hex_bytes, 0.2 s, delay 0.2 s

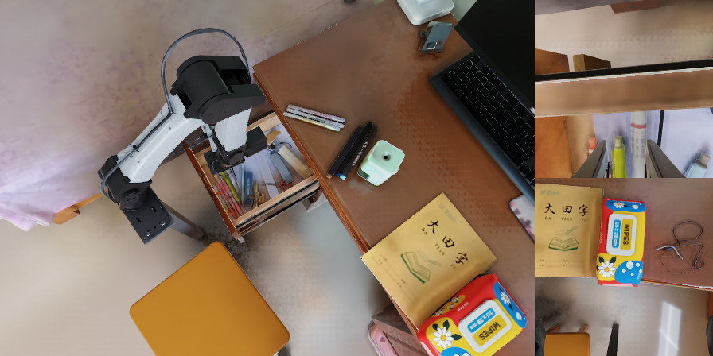R 320 455 -190, 41 86 31, 62 -1 -78, 98. L -135 985 328, -25 94 24, 89 12 44, 24. Camera 786, 0 96 26, 100 0 0

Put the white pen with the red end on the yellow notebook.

8008008008008008000008017FF80B800800800C24
